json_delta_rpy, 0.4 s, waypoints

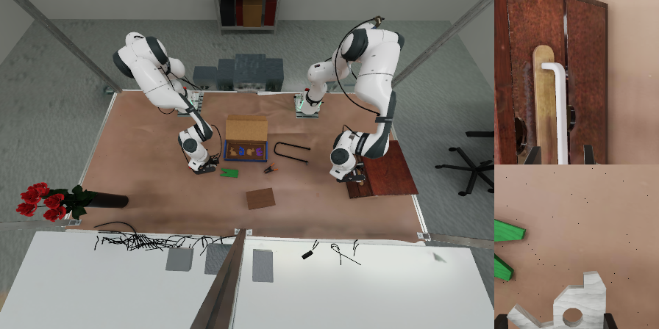R 547 -241 83, -1 3 -100, 22 -97 -3, 73. L 600 644 215, -4 64 -76, 4 -76 -64, 35. Camera 854 35 1063, -31 -2 -95, -2 100 -1

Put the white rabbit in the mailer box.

{"right": {"position": {"x": -50.5, "y": 12.1, "z": 27.9}, "rotation": {"roll": -1.5, "pitch": -0.8, "yaw": 21.5}, "grip": 0.37}, "left": {"position": {"x": 0.0, "y": -0.1, "z": 0.0}, "grip": 0.40}}
